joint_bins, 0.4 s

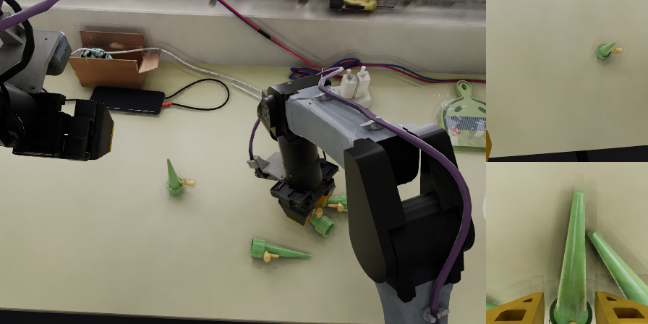R joints 24 128 97 -75 7 -26, 334 -84 25, -20 -23 -95, 78 -62 -2, 26. L joints 12 77 97 -83 7 12, 276 248 300, 45 -3 -89, -4 -100 2, 93. Camera 1 7 699, 53 4 -84, 8 -100 0

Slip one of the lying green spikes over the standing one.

128 128 127 128 128 128 71 128 128 128 128 128 128 255
